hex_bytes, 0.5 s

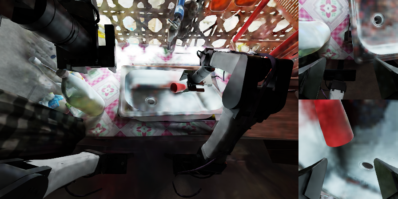R 214 554 361, -16 98 9, 4 10 -99, 86. L -151 248 223, -1 88 48, 100 0 3, 87. Camera 558, 0 90 43, 100 -1 0

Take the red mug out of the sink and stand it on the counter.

8517D580A7D776E80E000800800800800800800000
